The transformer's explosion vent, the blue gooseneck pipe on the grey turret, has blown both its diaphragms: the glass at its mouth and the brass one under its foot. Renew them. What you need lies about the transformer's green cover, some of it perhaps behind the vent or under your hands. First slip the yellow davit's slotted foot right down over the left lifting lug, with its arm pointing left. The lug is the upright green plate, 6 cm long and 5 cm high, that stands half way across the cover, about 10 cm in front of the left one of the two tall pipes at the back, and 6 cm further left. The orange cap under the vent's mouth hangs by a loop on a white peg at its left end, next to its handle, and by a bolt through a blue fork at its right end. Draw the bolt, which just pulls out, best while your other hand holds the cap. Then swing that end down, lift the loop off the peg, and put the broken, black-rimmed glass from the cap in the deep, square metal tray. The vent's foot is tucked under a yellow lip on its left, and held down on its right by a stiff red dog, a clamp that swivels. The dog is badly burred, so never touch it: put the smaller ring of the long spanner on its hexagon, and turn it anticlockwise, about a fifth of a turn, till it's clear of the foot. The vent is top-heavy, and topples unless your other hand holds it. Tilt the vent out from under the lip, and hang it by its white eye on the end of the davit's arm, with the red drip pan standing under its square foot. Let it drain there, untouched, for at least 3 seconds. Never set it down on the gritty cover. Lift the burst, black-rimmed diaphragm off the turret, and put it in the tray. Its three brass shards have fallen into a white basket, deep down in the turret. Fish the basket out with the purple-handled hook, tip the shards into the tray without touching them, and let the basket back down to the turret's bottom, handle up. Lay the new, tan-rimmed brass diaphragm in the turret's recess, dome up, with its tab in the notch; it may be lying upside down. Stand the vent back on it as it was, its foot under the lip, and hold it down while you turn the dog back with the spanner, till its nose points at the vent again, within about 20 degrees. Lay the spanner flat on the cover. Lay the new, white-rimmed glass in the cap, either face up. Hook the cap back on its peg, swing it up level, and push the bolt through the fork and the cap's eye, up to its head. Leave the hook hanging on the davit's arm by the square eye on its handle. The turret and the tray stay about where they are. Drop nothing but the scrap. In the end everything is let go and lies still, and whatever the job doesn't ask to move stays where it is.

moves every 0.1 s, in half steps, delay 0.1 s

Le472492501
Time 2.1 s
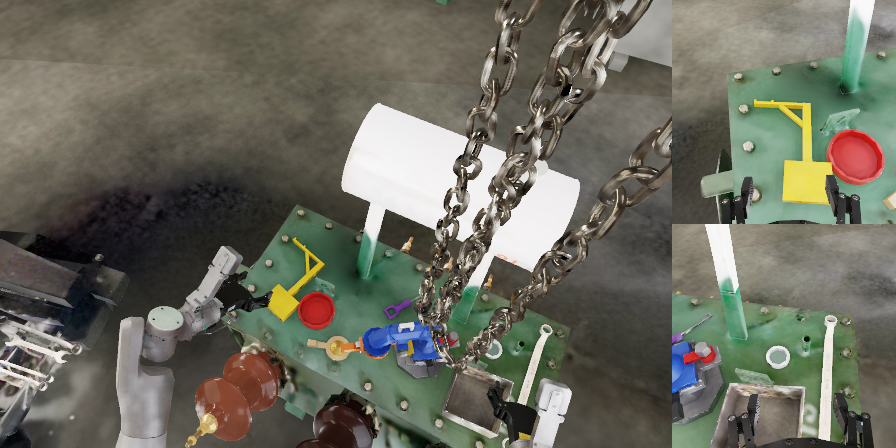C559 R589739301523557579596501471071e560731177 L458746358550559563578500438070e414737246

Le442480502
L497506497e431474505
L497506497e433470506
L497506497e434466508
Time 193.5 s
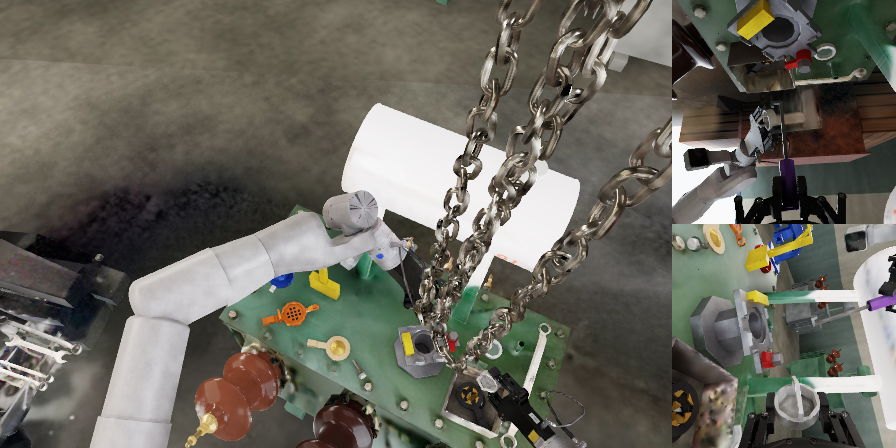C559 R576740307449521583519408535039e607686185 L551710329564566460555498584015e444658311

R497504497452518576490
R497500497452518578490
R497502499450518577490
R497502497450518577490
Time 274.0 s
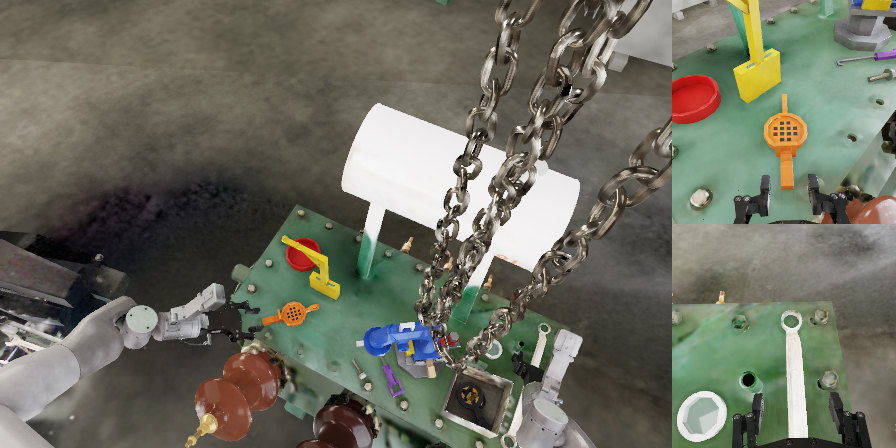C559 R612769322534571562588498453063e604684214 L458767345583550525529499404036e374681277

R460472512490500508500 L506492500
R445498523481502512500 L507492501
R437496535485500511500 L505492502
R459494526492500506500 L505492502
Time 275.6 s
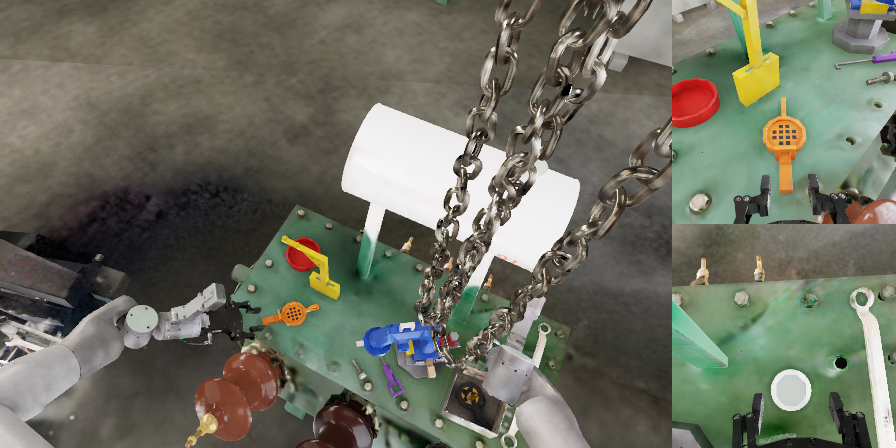C559 R591766330525586544587500450063e597683229 L458766345583549525529499404036e374681277

R496498502
hold
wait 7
R502516504 L506512504
R502526506 L511522506
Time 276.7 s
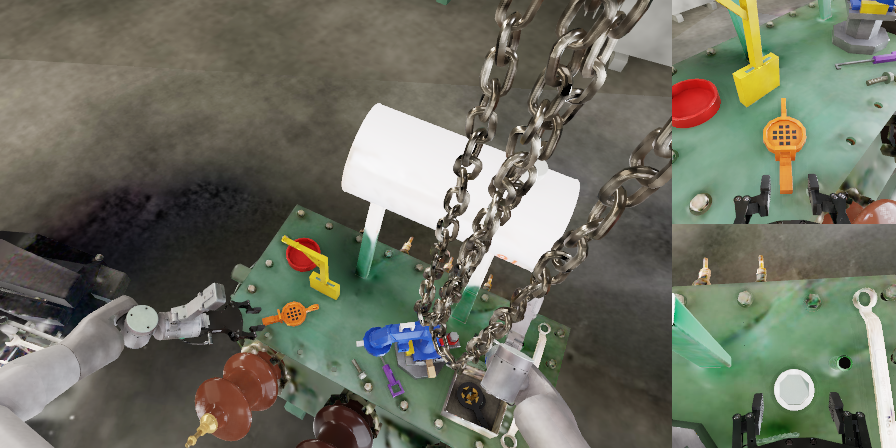C559 R591765331525586544587500451063e597683230 L458767345583549525529500404036e374682277

R502532504 L514524507501498502500
R501526502 L509516505
R503522501 L510512502
R503520501 L508512503
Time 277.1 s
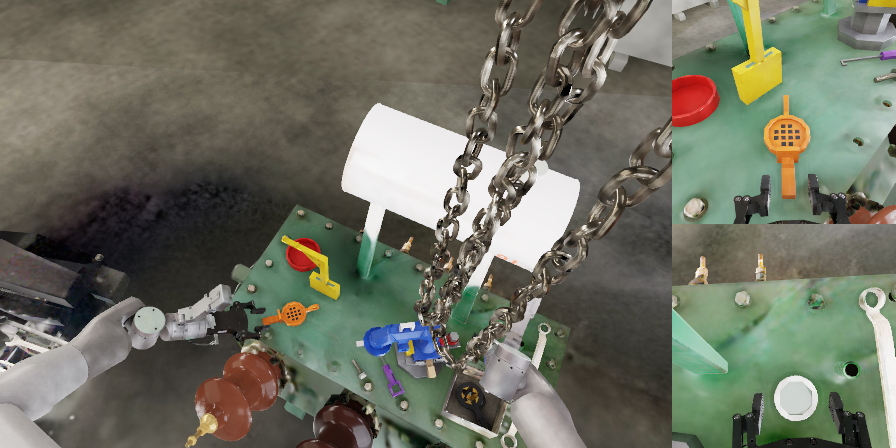C559 R591770332525586544587500451063e595685231 L461770346583550526530500405036e376685278

R502518499 L507512501
R500516500 L505512502
R500516500 L505512502
R501518502 L507510501
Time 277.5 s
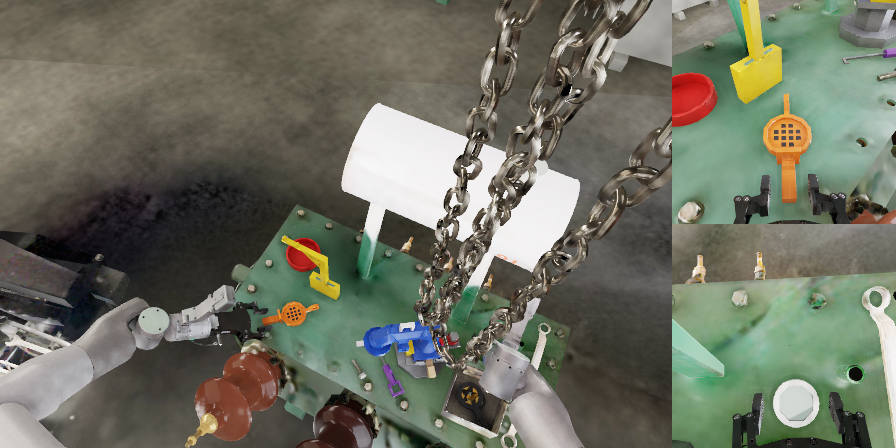C559 R592772333525586544587500450063e594686232 L462772347583550526530500405036e377687279

R500516500 L505508502
R499510498 L503506501
R499506498
R501504497
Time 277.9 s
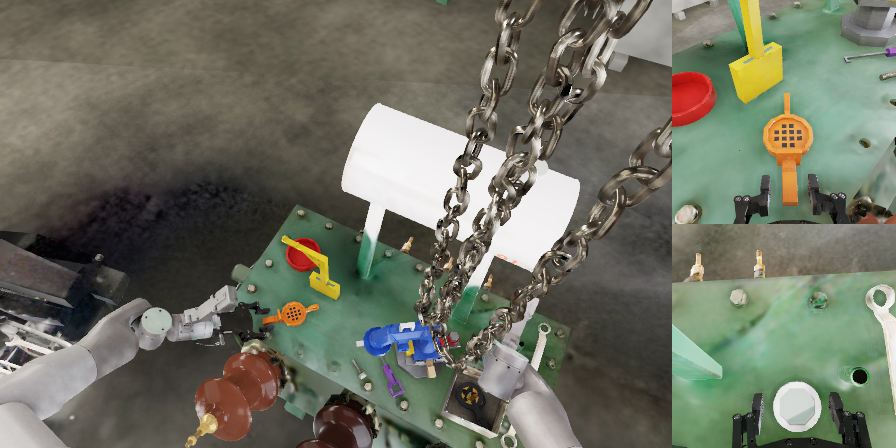C559 R592774333525586544587500450063e593687232 L463773347583550526530500405036e377688279

R499504498
R499504498
R499504498
R499504498
R499504498
R499504498
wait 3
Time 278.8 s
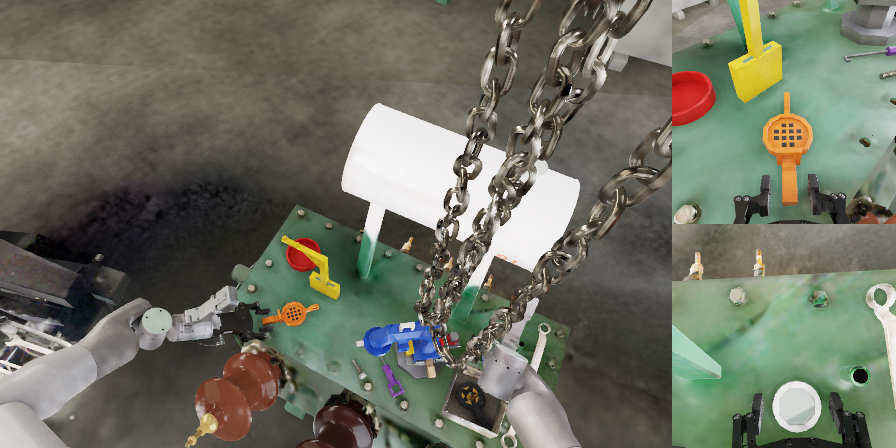C559 R592774333525586544587500451063e593687232 L463773347583550526530500405036e378688279

hold
R500500500501498502460 L500500500500500500463
R500500500501498502460 L500500500500500500463
R504500498498500501460 L500500500500500500476
R501500497497500499460 L500500500500500500486
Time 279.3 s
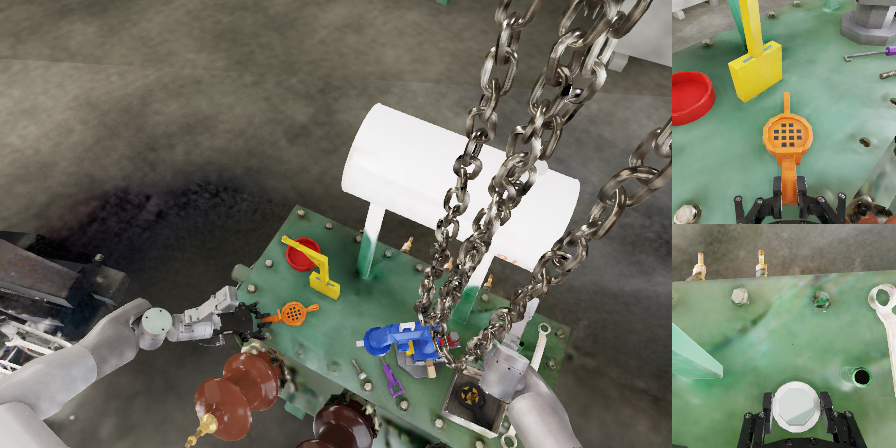C559 R592774333524586544587501451045e594687232 L463773347583550526530500405014e378688279

R502500499499500498460 L500500500500500500486
R502500499500500500460 L500500500500500500486
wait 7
R492472497502496499490
R485442495504492500490
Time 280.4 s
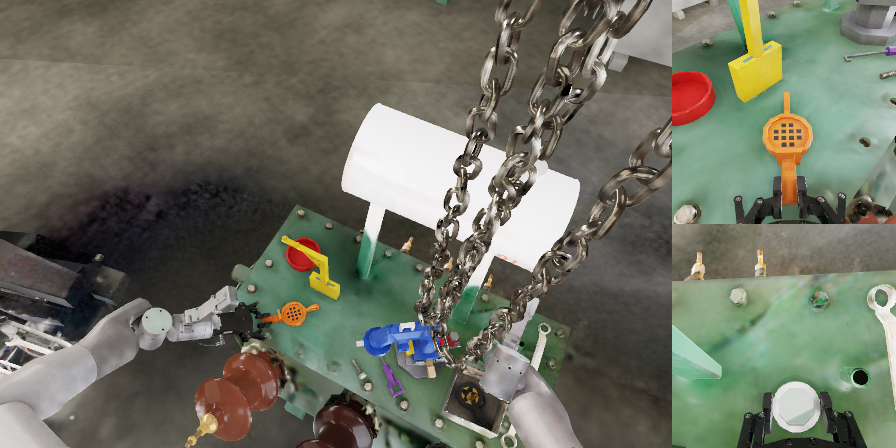C559 R592774332524586544588500452045e594686232 L463774347583550526530500405014e378688279

R485426500509492501490
R478430494513486499490
R464438487515478500490
R466448486513480501490
